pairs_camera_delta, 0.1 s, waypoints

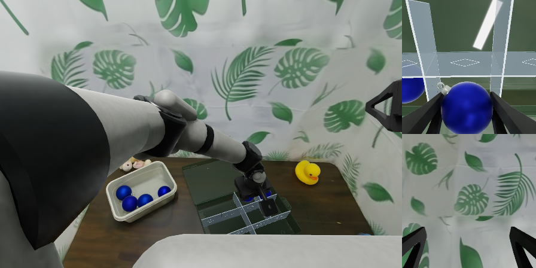R 320 -43 316, 2 -12 99, -100 -2 2, 89. L 164 216 692, -1 70 71, -95 22 -24, 47. Base. Camera 708, 0 -71 -71

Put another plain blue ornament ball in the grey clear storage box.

R: position x=+0 y=+0 z=+0 | L: position x=-1 y=+11 z=+9 rotation rx=+0.0 ry=+0.7 rz=-0.7 grip=-5 | base forward=+0 left=+0 turn_left=+0.0
